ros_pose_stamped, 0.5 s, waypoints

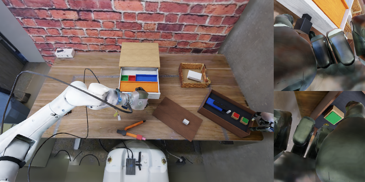R 382 -638 107, 21 27 -94, -80 60 0, 49, tips 39 -132 243, 40 -192 243, 32 -140 150, 53 -143 143, 67 -149 120. L 488 -4 187, 57 -1 -82, -2 -100 0, 40, tips -9 141 240, -8 192 238, 4 149 142, 22 154 133, 41 162 118. Camera 148 3 833, 52 0 -85, 1 -100 0
right_pose: {position: {x: 0.3815, y: -0.6376, z: 0.1074}, orientation: {x: -0.440, y: 0.881, z: 0.077, w: 0.156}}
right_gripper: {position: 0.0492}
right_thumb: {thumb_x: 0.0387, thumb_y: -0.1316, thumb_z: 0.2428}
right_index: {index_x: 0.0402, index_y: -0.1920, index_z: 0.2434}
right_middle: {middle_x: 0.0316, middle_y: -0.1400, middle_z: 0.1497}
right_ring: {ring_x: 0.0532, ring_y: -0.1435, ring_z: 0.1426}
right_little: {little_x: 0.0670, little_y: -0.1491, little_z: 0.1197}
left_pose: {position: {x: 0.4880, y: -0.0045, z: 0.1872}, orientation: {x: 0.954, y: -0.010, z: 0.299, w: 0.004}}
left_gripper: {position: 0.0402}
left_thumb: {thumb_x: -0.0089, thumb_y: 0.1412, thumb_z: 0.2396}
left_index: {index_x: -0.0081, index_y: 0.1921, index_z: 0.2377}
left_middle: {middle_x: 0.0040, middle_y: 0.1494, middle_z: 0.1422}
left_ring: {ring_x: 0.0221, ring_y: 0.1536, ring_z: 0.1326}
left_little: {little_x: 0.0410, little_y: 0.1617, little_z: 0.1177}

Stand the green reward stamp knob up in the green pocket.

right_pose: {position: {x: 0.4099, y: -0.6484, z: 0.0821}, orientation: {x: -0.437, y: 0.882, z: 0.079, w: 0.159}}
right_gripper: {position: 0.0526}
right_thumb: {thumb_x: 0.0387, thumb_y: -0.1317, thumb_z: 0.2428}
right_index: {index_x: 0.0404, index_y: -0.1913, index_z: 0.2432}
left_pose: {position: {x: 0.4704, y: -0.0037, z: 0.2117}, orientation: {x: 0.954, y: -0.010, z: 0.299, w: 0.004}}
left_gripper: {position: 0.0444}
